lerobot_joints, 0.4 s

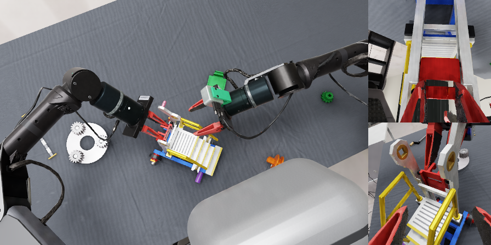R joints 27 130 -47 -21 -25 22, 355 -38 238, 14 89 -44, 93 -26 -24, 65. L joints -36 154 -91 -38 76 -100, 380 57 219, -52 -47 -71, 68 -74 0, 24. Camera 217 68 923, 21 -10 -97, -44 -90 0
{"right_j1.pos": 26.8, "right_j2.pos": 129.8, "right_j3.pos": -46.6, "right_j4.pos": -21.3, "right_j5.pos": -25.1, "right_j6.pos": 21.8, "right_grip.pos": 72, "left_j1.pos": -36.4, "left_j2.pos": 154.4, "left_j3.pos": -91.4, "left_j4.pos": -38.0, "left_j5.pos": 76.5, "left_j6.pos": -100.2, "left_grip.pos": 26}

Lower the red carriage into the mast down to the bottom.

{"right_j1.pos": 26.8, "right_j2.pos": 129.8, "right_j3.pos": -46.6, "right_j4.pos": -21.3, "right_j5.pos": -25.1, "right_j6.pos": 21.8, "right_grip.pos": 74, "left_j1.pos": -34.0, "left_j2.pos": 154.8, "left_j3.pos": -92.3, "left_j4.pos": -36.1, "left_j5.pos": 76.0, "left_j6.pos": -98.8, "left_grip.pos": 0}
